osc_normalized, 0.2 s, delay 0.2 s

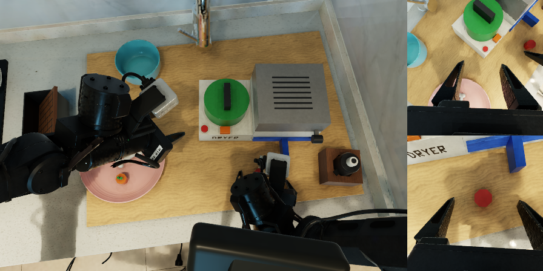R 322 -72 53, 64 -3 -77, -6 -100 -1, 92. L 380 131 185, 52 -47 -71, -67 -74 0, 50. Camera 208 44 702, 30 4 -95, 13 -99 0

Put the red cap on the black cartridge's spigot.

[0.016, 0.004, -0.029, 0.000, 0.000, 0.000, -1.00, 0.000, 0.000, 0.000, 0.000, 0.000, 0.000, -0.09]
